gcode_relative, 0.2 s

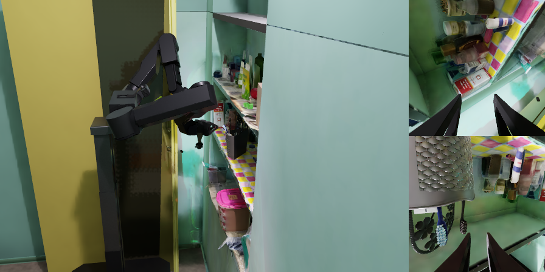R 430 5 154, 86 48 -16, -50 87 -6, 20. L 407 203 196, 69 44 -57, -56 -17 -81, 41. Camera 128 -1757 758, 13 93 -34, 99 -14 0

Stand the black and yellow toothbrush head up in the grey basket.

T1 G91 G1 X0.0 Y0.6 Z-0.5 A0.0 B0.0 C0.0 S21.3
T2 G91 G1 X0.0 Y0.0 Z0.0 A0.0 B0.0 C0.0 S40.8
